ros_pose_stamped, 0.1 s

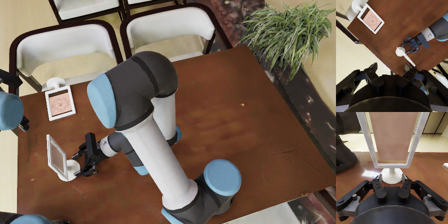R 255 187 28, 0 86 -51, 100 0 0, 62. L 321 285 303, -2 0 -100, -68 -74 2, 85. Camera -188 -54 976, 51 -16 -84, -29 -96 0
right_pose: {position: {x: 0.2552, y: 0.1866, z: 0.0278}, orientation: {x: -0.613, y: -0.614, z: -0.352, w: 0.351}}
right_gripper: {position: 0.0624}
left_pose: {position: {x: 0.3210, y: 0.2850, z: 0.3032}, orientation: {x: 0.932, y: -0.362, z: -0.010, w: 0.006}}
left_gripper: {position: 0.0850}

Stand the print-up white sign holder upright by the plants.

right_pose: {position: {x: 0.2551, y: 0.1793, z: 0.0331}, orientation: {x: -0.613, y: -0.614, z: -0.352, w: 0.350}}
right_gripper: {position: 0.0849}
